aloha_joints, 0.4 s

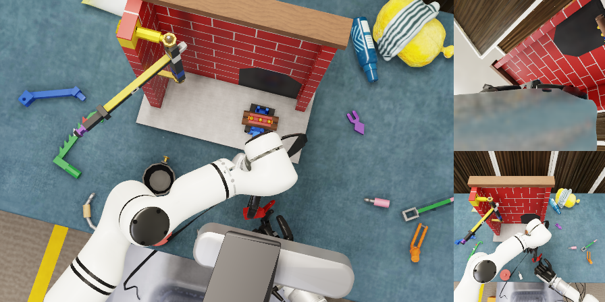R joints -11 -107 34 -91 -1 -22 44, 305 -93 127, 88 9 47, 31 64 -70, 21, tips -13 78 128, -11 122 133, -17 90 80, -35 89 75, -54 94 72. L joints -116 -98 -27 -31 -119 79 -221, 291 -40 158, -83 -24 -51, 52 4 -86, 17, tips 19 75 128, 23 117 134, 24 86 78, 40 87 71, 58 93 65. Camera 195 -17 1360, 17 4 -98, 21 -98 0
[-2.020, -1.711, -0.464, -0.545, -2.080, 1.377, -3.855, 0.17, 0.019, 0.075, 0.128, 0.023, 0.117, 0.134, 0.024, 0.086, 0.078, 0.040, 0.087, 0.071, 0.058, 0.093, 0.065, -0.197, -1.867, 0.598, -1.592, -0.018, -0.377, 0.760, 0.20, -0.013, 0.078, 0.128, -0.011, 0.122, 0.133, -0.017, 0.090, 0.080, -0.035, 0.089, 0.075, -0.054, 0.094, 0.072]

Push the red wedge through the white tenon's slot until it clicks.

[-2.218, -1.577, -0.400, -0.635, -1.921, 1.385, -3.592, 0.00, 0.019, 0.075, 0.128, 0.023, 0.117, 0.134, 0.024, 0.086, 0.078, 0.040, 0.087, 0.071, 0.058, 0.093, 0.065, -0.206, -1.868, 0.592, -1.506, -0.020, -0.468, 0.752, 0.27, -0.013, 0.078, 0.128, -0.011, 0.122, 0.133, -0.017, 0.090, 0.080, -0.035, 0.089, 0.075, -0.054, 0.094, 0.072]
